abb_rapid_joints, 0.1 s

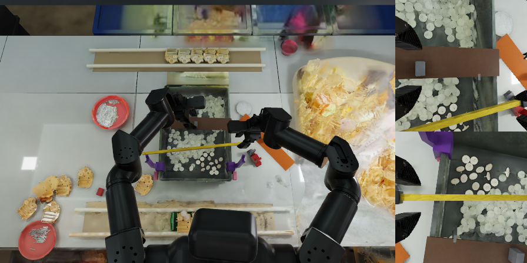R joints -80 -39 101 -87 -25 32 52, 488 -142 140, -2 26 -96, 99 11 1, 41. L joints -77 18 -94 -47 25 18 -60, 584 75 155, -1 -38 -92, -100 4 -1, 55. Camera 74 59 1389, 35 0 -94, 0 -100 0
T_ROB_R: MoveAbsJ [-80.3,-39.2,101.1,-86.8,-25.0,32.3,51.6], vmax, fine, tool0;
T_ROB_R: g_MoveTo 40.7;
T_ROB_L: MoveAbsJ [-77.1,17.6,-93.7,-47.1,24.8,17.7,-60.5], vmax, fine, tool0;
T_ROB_L: g_MoveTo 55.1;

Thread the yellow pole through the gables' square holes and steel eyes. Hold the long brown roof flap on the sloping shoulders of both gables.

T_ROB_R: MoveAbsJ [-78.8,-37.9,101.3,-85.1,-24.8,31.8,50.6], vmax, fine, tool0;
T_ROB_R: g_MoveTo 41.7;
T_ROB_L: MoveAbsJ [-75.7,16.2,-93.8,-44.5,24.5,16.2,-59.8], vmax, fine, tool0;
T_ROB_L: g_MoveTo 55.4;
